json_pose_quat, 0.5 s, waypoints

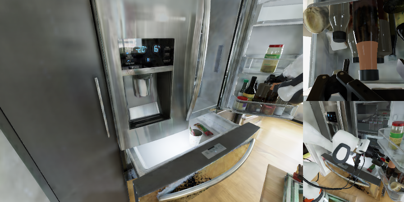R 246 -491 264, 20 -82 -54, 97 23 1, 79. Camera 257 531 499, 66 -61 -43, -69 -73 -2
{"arm": {"position": [0.246, -0.491, 0.264], "rotation": [0.376, 0.546, 0.688, -0.295], "gripper": 0.079}}

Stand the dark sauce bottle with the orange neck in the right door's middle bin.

{"arm": {"position": [0.249, -0.503, 0.256], "rotation": [0.373, 0.545, 0.691, -0.294], "gripper": 0.066}}
